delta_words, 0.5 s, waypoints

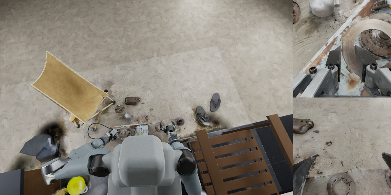R 175 1366 221, -17 62 77, 98 3 19, 101. L -256 1483 156, 44 78 45, 72 0 -69, 20. Camera 1612, 0 95 31, 100 0 0

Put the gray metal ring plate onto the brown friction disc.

L right 45 up 5 away 11 cw 8 tipright 1 close 14
